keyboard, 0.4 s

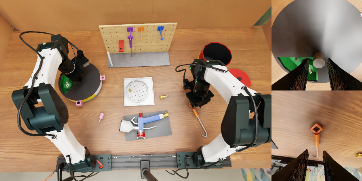R 285 737 183, 14 93 -34, 93 0 38, 31. L -306 716 326, 0 100 1, 78 0 -62, 38. Camera 801, -1 94 34, 100 1 0

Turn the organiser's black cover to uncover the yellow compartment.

L> f7 x1
